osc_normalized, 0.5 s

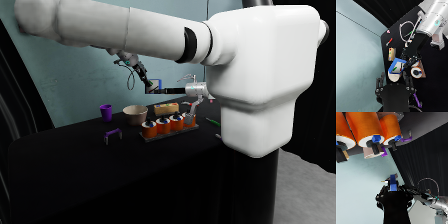R 437 83 213, 78 61 -14, -56 78 28, 21. L 454 127 281, 45 -60 -66, -77 10 -63, 71. Camera -438 532 525, 80 -46 -39, -50 -87 -1

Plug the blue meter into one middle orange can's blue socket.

[0.000, -0.002, -0.004, -0.001, 0.005, -0.002, 1.00, -0.051, 0.075, -0.087, 0.006, -0.539, -0.166, -1.00]
